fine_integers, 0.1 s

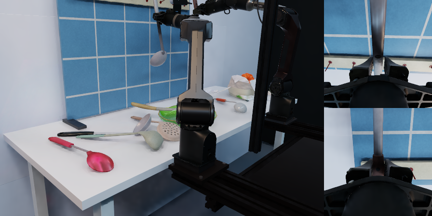R 484 -327 474, 99 -2 -16, 2 100 1, 18. L 497 -57 438, 98 -8 18, 8 100 0, 24. Camera -402 839 358, 67 -69 -27, -72 -70 1
48391,-32726,47359,227,17330,-77,1828,49682,-5694,43830,594,13928,-652,2406

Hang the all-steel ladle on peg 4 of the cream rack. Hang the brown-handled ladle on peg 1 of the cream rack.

49553,-32700,46669,183,17370,-121,0,49687,-5698,43816,593,13949,-642,0
